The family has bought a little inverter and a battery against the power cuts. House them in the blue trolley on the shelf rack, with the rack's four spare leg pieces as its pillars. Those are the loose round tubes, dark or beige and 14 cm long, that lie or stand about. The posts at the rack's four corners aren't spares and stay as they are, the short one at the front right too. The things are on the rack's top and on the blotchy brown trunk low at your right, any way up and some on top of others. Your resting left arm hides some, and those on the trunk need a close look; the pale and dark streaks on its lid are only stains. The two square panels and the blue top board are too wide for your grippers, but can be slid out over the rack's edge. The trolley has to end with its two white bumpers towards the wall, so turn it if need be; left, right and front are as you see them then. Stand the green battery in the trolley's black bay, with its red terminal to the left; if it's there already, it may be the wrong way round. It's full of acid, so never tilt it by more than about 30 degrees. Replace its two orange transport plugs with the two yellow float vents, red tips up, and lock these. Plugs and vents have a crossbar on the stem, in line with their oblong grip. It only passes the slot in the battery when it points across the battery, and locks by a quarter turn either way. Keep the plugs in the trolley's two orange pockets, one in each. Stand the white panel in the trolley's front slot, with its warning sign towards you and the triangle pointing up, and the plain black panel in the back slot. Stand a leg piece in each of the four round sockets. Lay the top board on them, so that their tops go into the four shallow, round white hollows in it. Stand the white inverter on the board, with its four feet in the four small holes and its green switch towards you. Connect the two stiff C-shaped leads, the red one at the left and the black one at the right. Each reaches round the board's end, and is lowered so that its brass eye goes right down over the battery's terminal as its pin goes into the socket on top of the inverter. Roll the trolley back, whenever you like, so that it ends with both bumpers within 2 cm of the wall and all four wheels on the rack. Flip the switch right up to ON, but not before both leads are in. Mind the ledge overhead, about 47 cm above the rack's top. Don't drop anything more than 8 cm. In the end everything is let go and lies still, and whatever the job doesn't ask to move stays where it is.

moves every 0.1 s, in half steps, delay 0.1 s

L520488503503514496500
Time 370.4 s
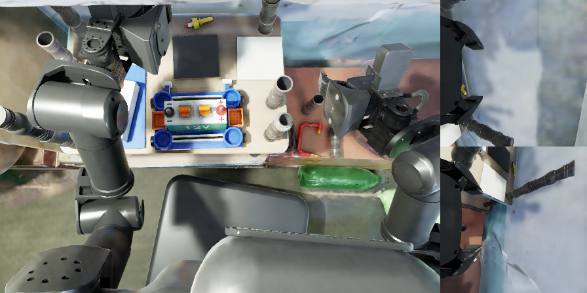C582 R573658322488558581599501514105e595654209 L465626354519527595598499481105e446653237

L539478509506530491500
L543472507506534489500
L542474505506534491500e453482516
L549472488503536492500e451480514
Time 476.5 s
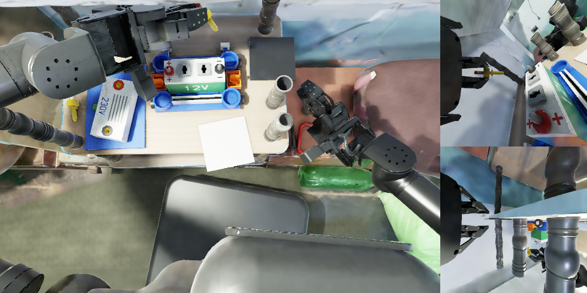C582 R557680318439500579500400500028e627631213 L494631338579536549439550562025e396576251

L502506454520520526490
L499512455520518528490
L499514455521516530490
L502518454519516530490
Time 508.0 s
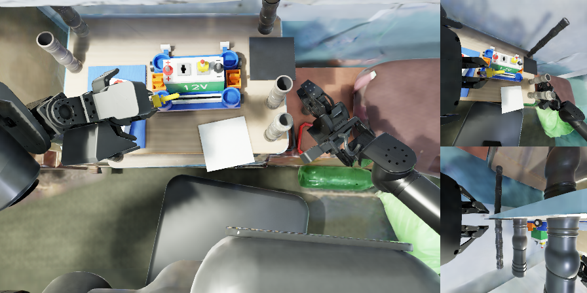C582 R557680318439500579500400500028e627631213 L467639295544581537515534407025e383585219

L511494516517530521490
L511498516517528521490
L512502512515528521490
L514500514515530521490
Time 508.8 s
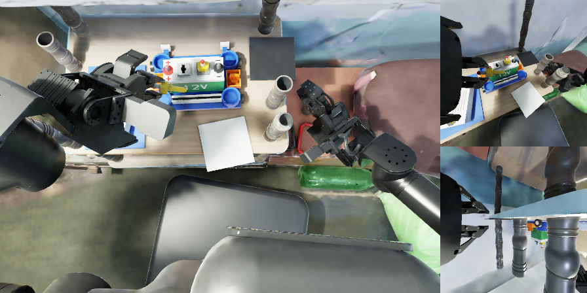C582 R557680318439500579500400500028e627631213 L471637303535584542465553423025e385582229

L510500516515528519490
L509500518515528519490
L507500517515528521490
L507498519517528521490
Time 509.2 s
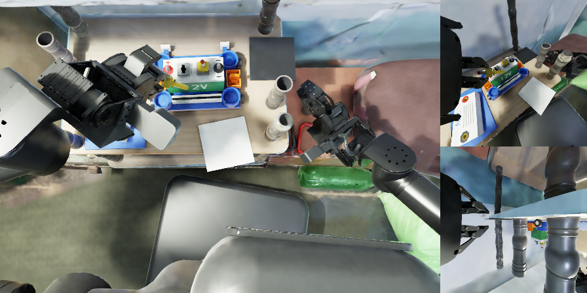C582 R557680318439500579500400500028e627631213 L473637306532584544443554439025e386581232

L507498519517528521490
L509500520517528521490
L509498520517528519490
L507498517515528519490
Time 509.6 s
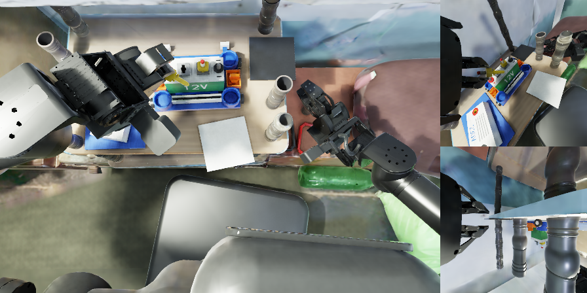C582 R557680318439500579500400500028e627631213 L475637310529582548424551459025e387579236

L505498517517526521490
L505500517519526521490
L508502515517528519490
L508500515517528519490
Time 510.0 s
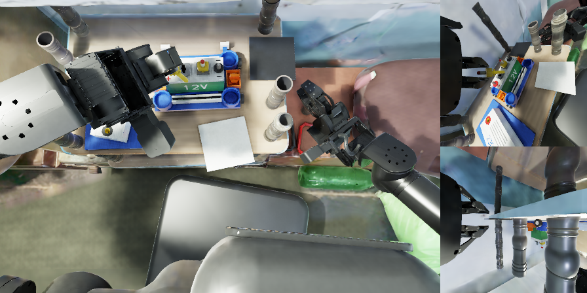C582 R557680318439500579500400500028e627631213 L476637313528580553411543482025e389577239

L508500515519528519490
L508500513519528519490
L508502513519526519490
L508500513519528517490
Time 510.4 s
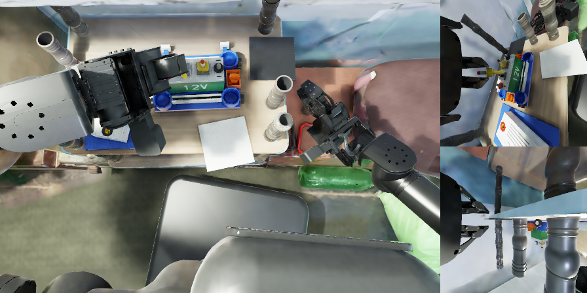C582 R557680318439500579500400500028e627631213 L478637316528576559405530505025e390575241

L507502509519528517490
L504504511519526519490
L507506509519528519490
L507504509519528517490
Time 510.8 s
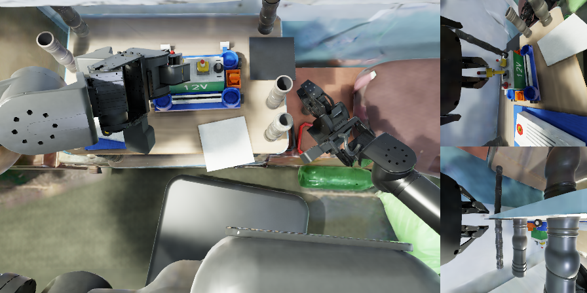C582 R557680318439500579500400500028e627631213 L479637318530571563405515529025e391574242

L505504507518522515490
L505504505514520514490
L506504501511516510490
L504500503507510507490e500508500
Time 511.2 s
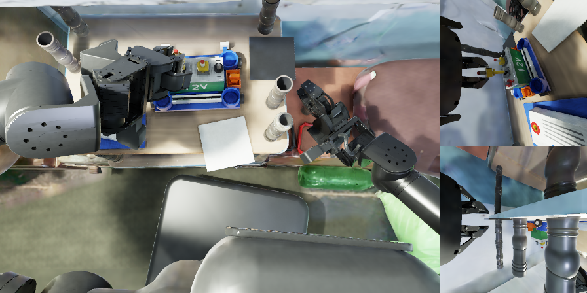C582 R557680318439500579500400500028e627631213 L480638319533567566410502543025e391574243

L502502500503506505490
hold
hold
hold
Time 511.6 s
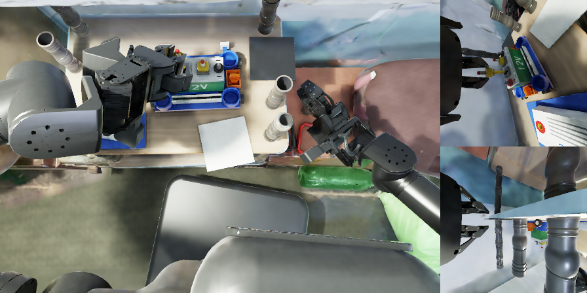C582 R557680318439500579500400500028e627631213 L480638319533567566411500545025e391575244

hold
L500504500501496506490
L502508498504494513490
L509506495503498509490
L507504495
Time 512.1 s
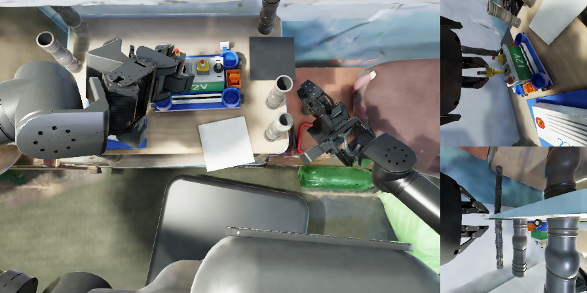C582 R557680318439500579500400500028e627631213 L481639319528567568410494543025e392574245

hold
hold
L502506498
L500510498
L500514498
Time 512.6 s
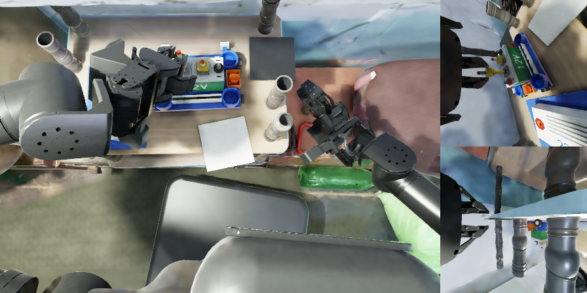C582 R557680318439500579500400500028e627631213 L481640319528567568410494543025e393574246

L500514498
L502508498
hold
hold
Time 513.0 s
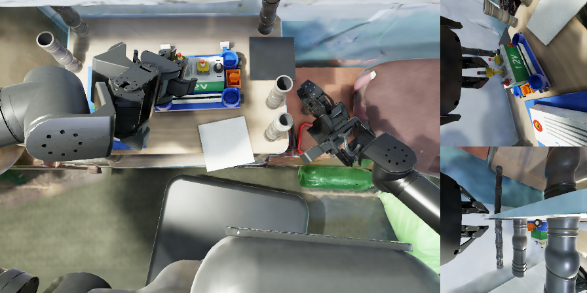C582 R557680318439500579500400500028e627631213 L481642319528568568410494543025e393575246

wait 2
L500504500500514500490
L498506500500530500490
L496506499500534500490
L496506499500534500490
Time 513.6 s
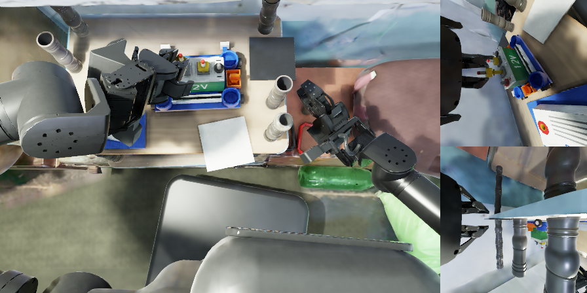C582 R557680318439500579500400500028e627631213 L481643319539567563419494558025e391575244

L496506501500534500490
L494508501498534500490
L496508501500534500490
L496508501500534500490
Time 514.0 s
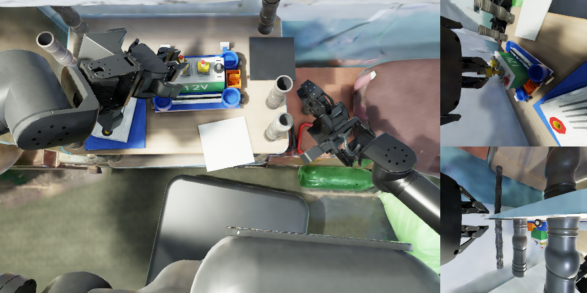C582 R557680318439500579500400500028e627631213 L481644319554567550437494577025e390576241

L496506501500534500490
L494506501500532500490
L496506501500532500490
L496508501500534500490
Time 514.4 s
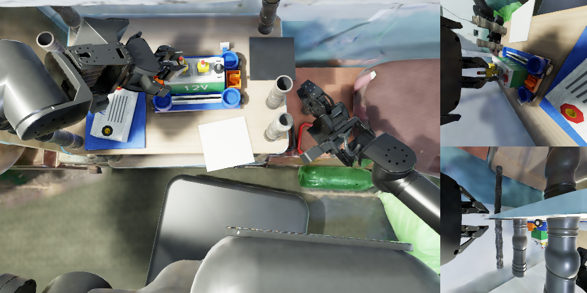C582 R557680318439500579500400500028e627631213 L481645318565567535458494591025e390576242

L496510501500534500490
L496512501500534502490
L496512501500534502490
L495512503498534502490
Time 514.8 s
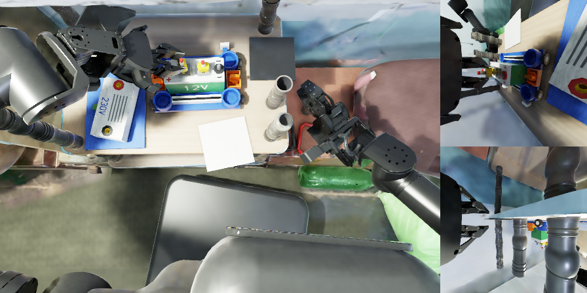C582 R557680318439500579500400500028e627631213 L481646318572567517483493598025e392576245

L495514503498520500490
L495518503
L496514497
L498514500
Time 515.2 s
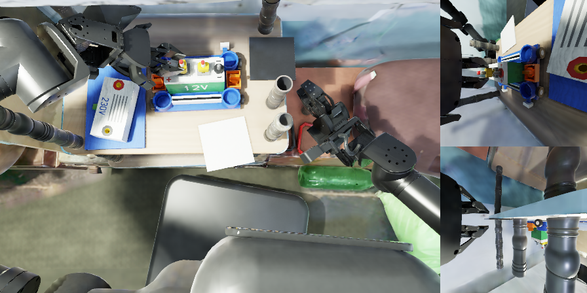C582 R557680318439500579500400500028e627631213 L481649319574567510492494599025e394576248

L498516500
L498514500
L498508500
L498506500
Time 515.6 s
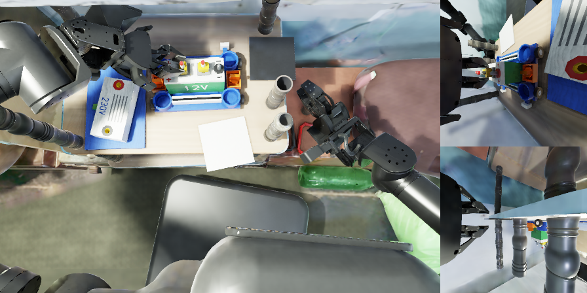C582 R557680318439500579500400500028e627631213 L481650319574567510492494599025e394577249

L498506500
L496506499
L496506499
L496506497
L496506497
L496504499
L496504499
L496506497
L496506497
L496506499
L498504500
L498504500500486502490
L498502500500474502490
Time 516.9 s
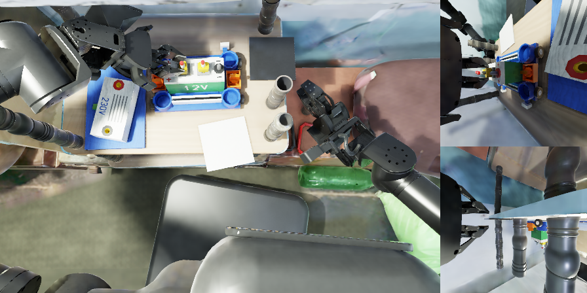C582 R557680318439500579500400500028e627631213 L481650320573567514488493599025e393577248

L499502494498468502490
L499502492498466500490
L499502492498464500490
L501502494498464500490
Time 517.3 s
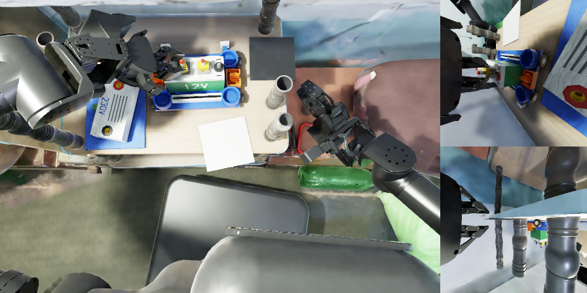C582 R557680318439500579500400500028e627631213 L481650320567567532463493593025e391577244

L501502494498466502490
L501502494498466502490
L501502494498464500490
L501502494500464500490
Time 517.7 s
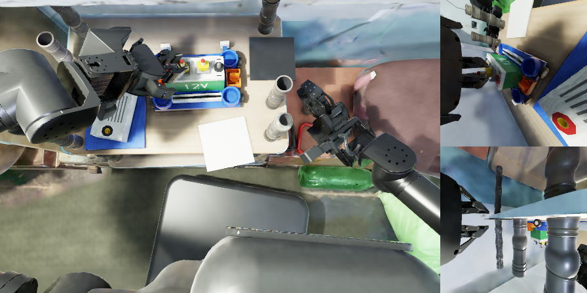C582 R557680318439500579500400500028e627631213 L481650320556567548440494580024e390578243

L501502494500464500490
L501502494498466500490
L503504496498466500490
L505504497498466500493
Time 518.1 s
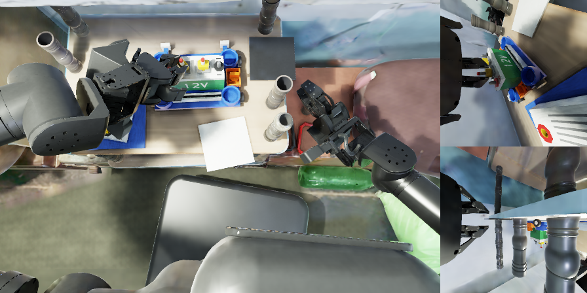C582 R557680318439500579500400500028e627631213 L480651319541567561421493561017e391578244

L504500499500468500500
L504500499500468498500
L504500499498468498500
L504500499498468500500
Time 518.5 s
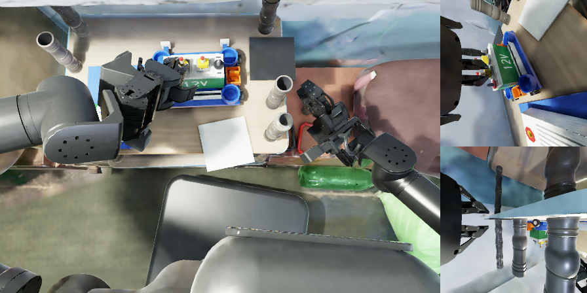C582 R557680318439500579500400500028e627631213 L480651319525568569408494540016e394579249

L504498499500466500500
L504498499500466498500
L504498499500468498500
L504498501500468498500
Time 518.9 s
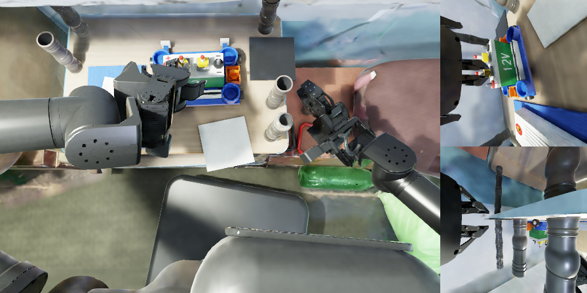C582 R557680318439500579500400500028e627631213 L480651319507567574401493516015e400581257

L504500501498466498500
L504500501498466498500
L504498503500480500500
hold
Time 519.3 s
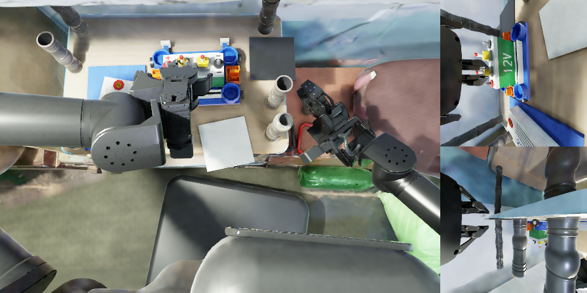C582 R557680318439500579500400500028e627631213 L481651319492568573400494495015e405583263

hold
hold
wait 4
L500500500500500500531
L500500500500500500531
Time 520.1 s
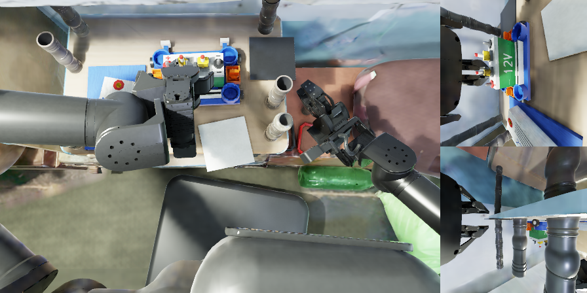C582 R557680318439500579500400500028e627631213 L481651320492568573400494495023e406583264

L500500500500500500522
L500500500500500500507
hold
hold
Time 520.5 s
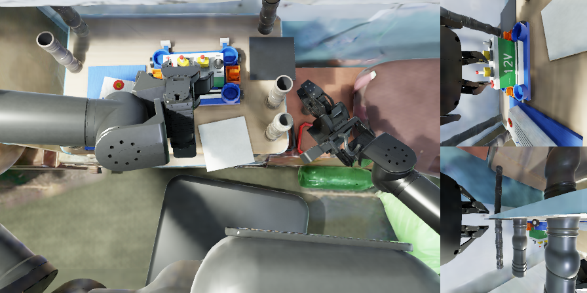C582 R557680318439500579500400500028e627631213 L481651320492568573400494495045e406583264

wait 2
L502482488
L504462476
L507450471
L505450470
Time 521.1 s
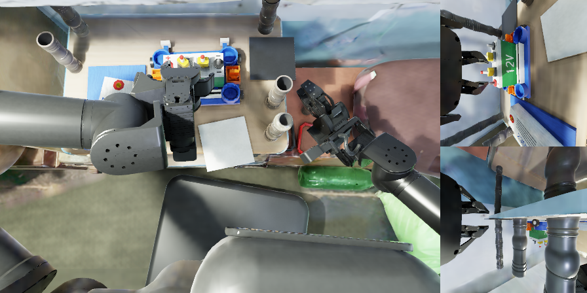C582 R557680318439500579500400500028e627631213 L481645316491568573400493494045e406581263

L503470482
L503488494
hold
hold
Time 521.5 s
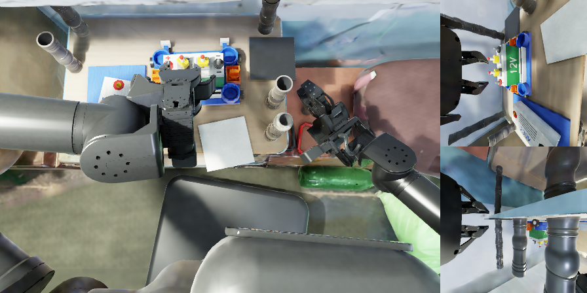C582 R557680318439500579500400500028e627631213 L482641314492568573400494495045e403579261

L497500504498516500500
L495500505496530499500
L486498510494532499500
L488498510494532499500
L486498514496532501500
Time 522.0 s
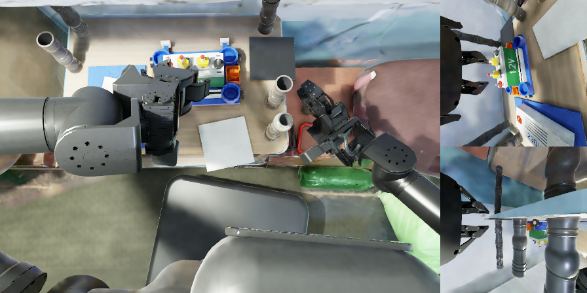C582 R557680318439500579500400500028e627631213 L481642315510571570402495519045e397577253

L488500512496532501500
L487498514496532499500
L488498512496532499500
L486500514496532501500
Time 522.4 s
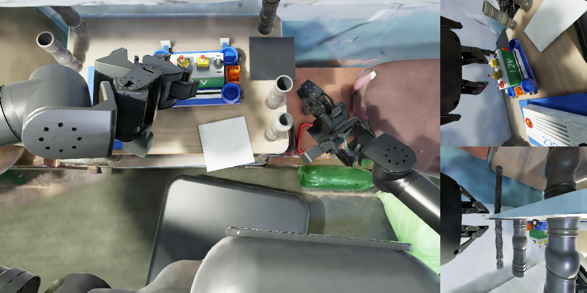C582 R557680318439500579500400500028e627631213 L480642316527573562410497543045e393575247

L486500512496532501500
L486498514496532501500
L486498514496532499500
L487498514496526499500
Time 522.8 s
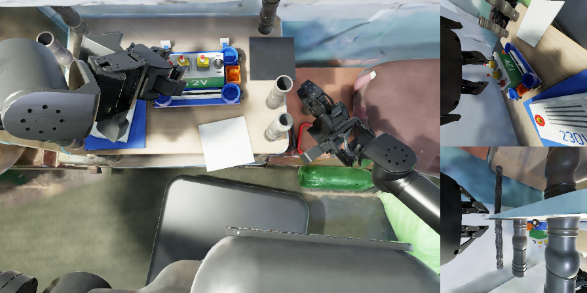C582 R557680318439500579500400500028e627631213 L479642318542575551424499565045e392574244

L488500510496522501500
L493498507498518502500
L495498507498512500500
L497500504
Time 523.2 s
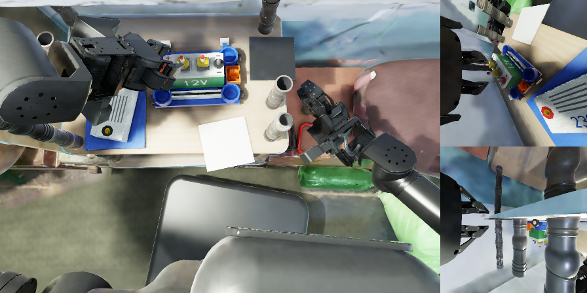C582 R557680318439500579500400500028e627631213 L477642319548577543433501574045e392573244

hold
hold
hold
L507516507
L512530512502502500500
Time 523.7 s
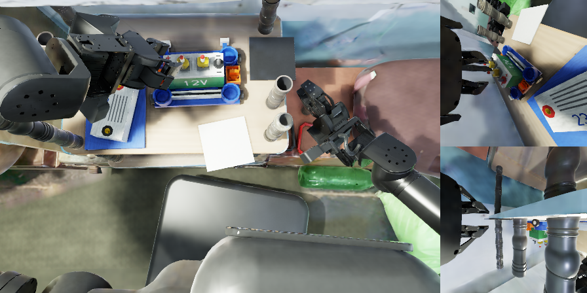C582 R557680318439500579500400500028e627631213 L478643320548576543433500575045e392573245

L509530508
L505526505
L505522507
L505522507
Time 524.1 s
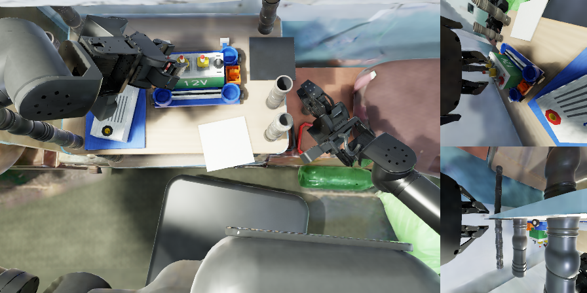C582 R557680318439500579500400500028e627631213 L480648322549576543434500575045e394574248

L503516505
L503514505
L503514505
L503516505
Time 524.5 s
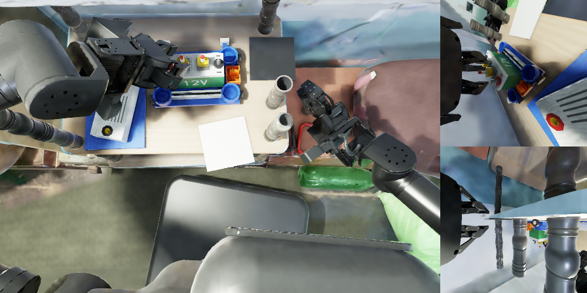C582 R557680318439500579500400500028e627631213 L481650323549576543434500575045e395575249

L503516505
L502512502
L500506500
hold
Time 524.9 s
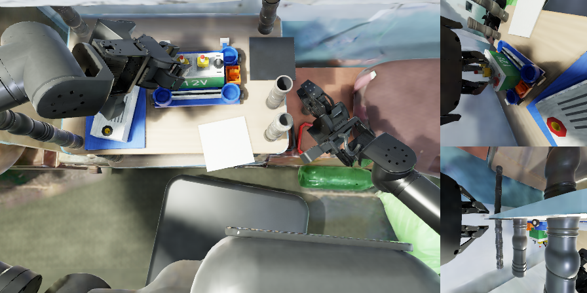C582 R557680318439500579500400500028e627631213 L481652323549576543434500575045e395575250

L500502500502500500468
L500502500502500500468
L500502498500500500477
L498502500500500500489
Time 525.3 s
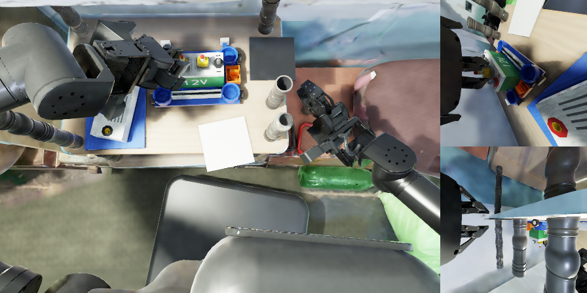C582 R557680318439500579500400500028e627631213 L481652323549576543434499575026e395575250

L498502500500500500489
L498502500500500500489
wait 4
L500502500500488500490
L500502500500476500490
L500502498500472500490
L500502498500472500490
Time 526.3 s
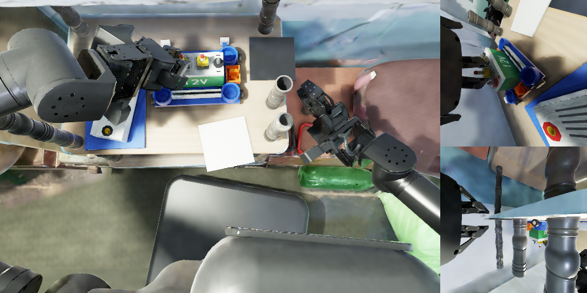C582 R557680318439500579500400500028e627631213 L481652324542575550424499565026e395576251

L500502498500470500490
L500502498498470500490
L500502498498470500490
L498502498500470500490
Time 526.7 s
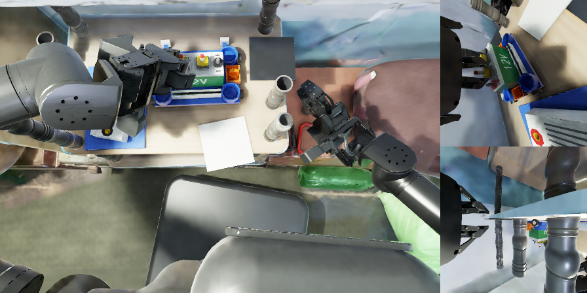C582 R557680318439500579500400500028e627631213 L481652324531575558412500547026e396577252

L500502498500470500490
L500502498500470500490
L500502498498470500490
L500502498498470500490
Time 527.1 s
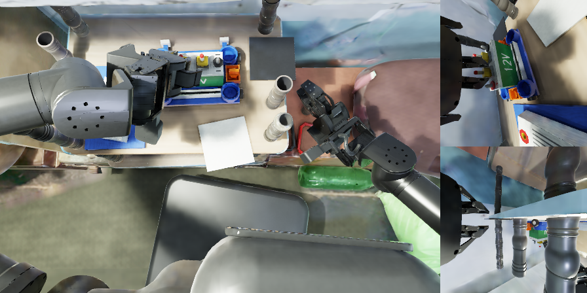C582 R557680318439500579500400500028e627631213 L481652324517575564403500526026e398579255

L500502498500470500490
L500502498500470500490
L500502498498470500490
L500502498498470500490
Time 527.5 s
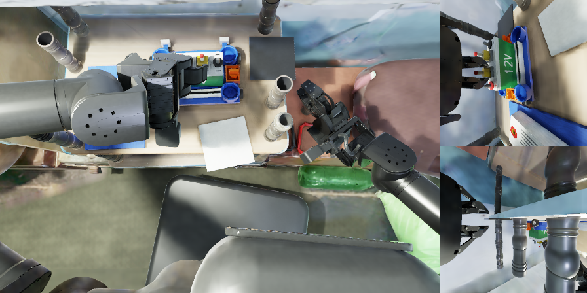C582 R557680318439500579500400500028e627631213 L480652324503575566400501504026e402581259

L500502498498482500490
L500502498
hold
hold
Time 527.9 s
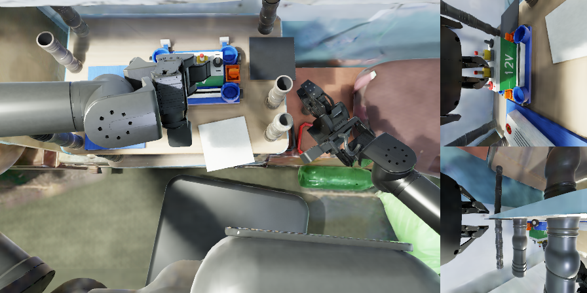C582 R557680318439500579500400500028e627631213 L480652324498575566400501496026e404582262

hold
hold
hold
L500502498500500502514
L500502498500500500508
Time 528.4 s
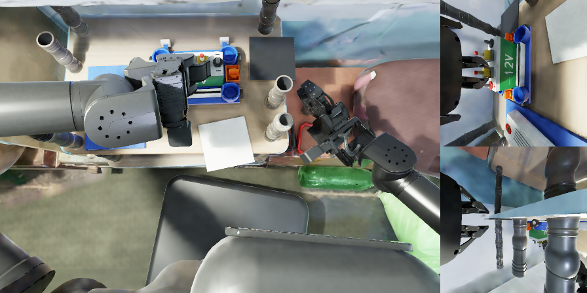C582 R557680318439500579500400500028e627631213 L480652323498576565400500496028e404582262

L502500500500500500505
L504496503
L502494502
L502496502
L501476492
L501458480
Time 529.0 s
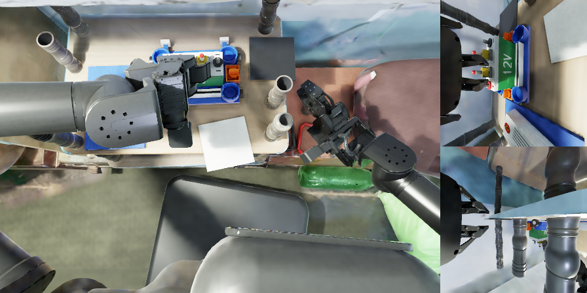C582 R557680318439500579500400500028e627631213 L480652323497576565400500496034e404581261

L502446476
L502448474
L502468486
L503488496
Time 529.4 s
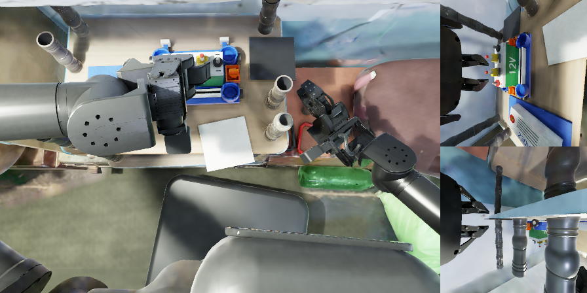C582 R557680318439500579500400500028e627631213 L481643318498576565400500496034e402579259

L498500500
hold
L496516485507504497500
L493532470513506494500
L489550456512508492500
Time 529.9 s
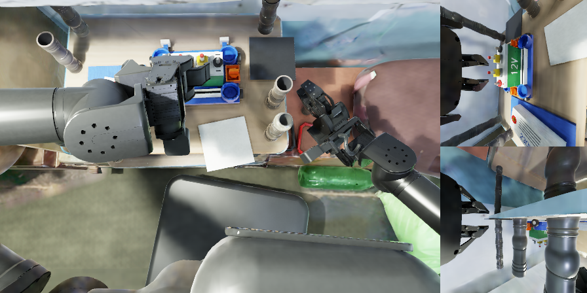C582 R557680318439500579500400500028e627631213 L480644317500571570400502498034e400581257

L492550454512508492500
L490548454513506494500
L490546450513508496500
L488546449513508496500
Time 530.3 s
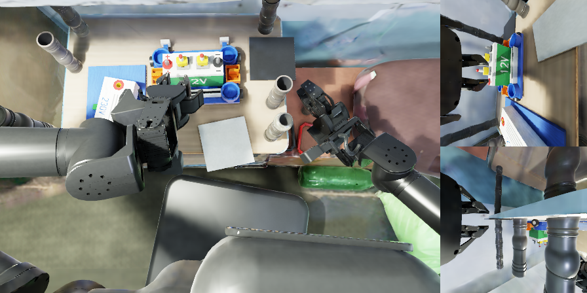C582 R557680318439500579500400500028e627631213 L478652309508562578400507505034e395589250

L488546451513506496500
L487542447512504500500
L485536445512502502500
L483534444513502504500
